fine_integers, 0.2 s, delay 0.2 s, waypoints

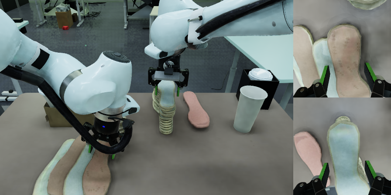R 588 -65 125, 0 0 -100, 12 99 0, 76. L 393 159 23, -2 23 -97, -16 -96 -22, 73. Camera -81 16 562, 83 0 -56, -1 -100 0
58807,-6504,12526,-1852,-31326,15,7574,39265,15854,2322,-29061,2302,575,7278

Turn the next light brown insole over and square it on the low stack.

58795,-6589,12465,-1828,-31368,-3,7593,39395,16035,1674,-29059,2337,475,2898
